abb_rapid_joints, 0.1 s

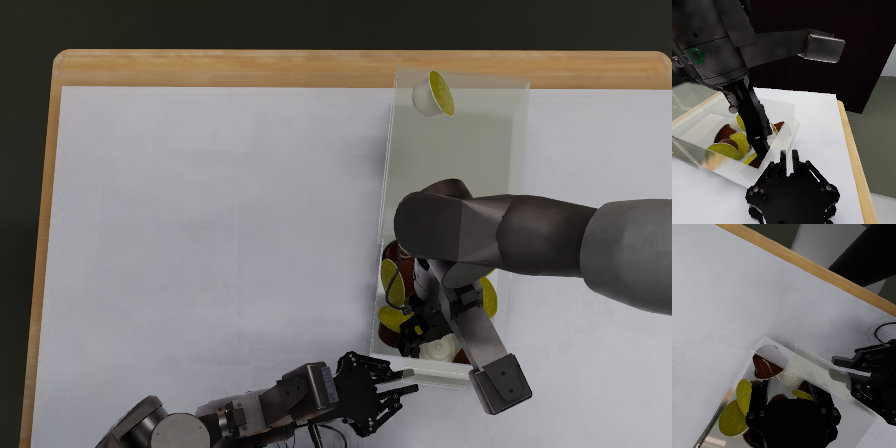R joints 78 18 -128 -76 -34 -46 38, 319 -113 45, -19 -5 -98, -40 92 3, 58. L joints 3 26 49 -79 -7 -18 -26, 266 -72 74, 26 -93 -26, -96 -27 0, 9. Camera 98 4 1235, 29 0 -96, 0 -100 0
T_ROB_R: MoveAbsJ [77.7,17.8,-128.3,-75.6,-34.2,-45.7,38.1], vmax, fine, tool0;
T_ROB_R: g_MoveTo 58.0;
T_ROB_L: MoveAbsJ [2.7,25.6,49.4,-79.1,-7.0,-18.3,-26.4], vmax, fine, tool0;
T_ROB_L: g_MoveTo 9.2;

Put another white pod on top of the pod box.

T_ROB_R: MoveAbsJ [76.6,17.5,-128.3,-74.8,-35.2,-45.3,37.2], vmax, fine, tool0;
T_ROB_R: g_MoveTo 57.1;
T_ROB_L: g_MoveTo 0.0;
